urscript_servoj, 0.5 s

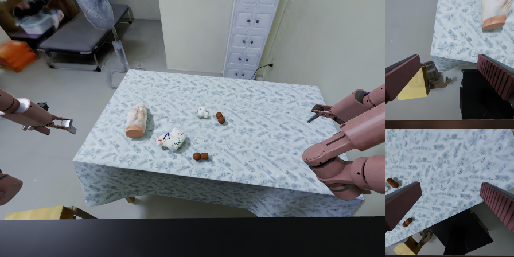R joints -57 103 153 -140 -23 136 -20, 442 -438 230, 31 1 -95, -64 -74 -22, 81. L joints -111 -74 100 -140 -30 135 -49, 443 442 223, 30 -1 -95, 1 -100 1, 81. Torso joints 108. Base. Head 0 52. Camera 60 0 722, 62 0 -78, -1 -100 0
servoj([-0.9867, 1.7969, 2.6755, -2.4402, -0.3996, 2.3755, -0.3477]) # right
rq_move(0) # right
servoj([-1.9395, -1.2955, 1.7406, -2.4505, -0.5191, 2.3496, -0.8488]) # left
rq_move(1) # left
set_torso([0.108])
set_base([0.000, 0.000, 0.0000])
set_head([0.0000, 0.9053])

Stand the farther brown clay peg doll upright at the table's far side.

set_base([0.025, -0.001, 0.0083])
set_head([0.0000, 0.9027])
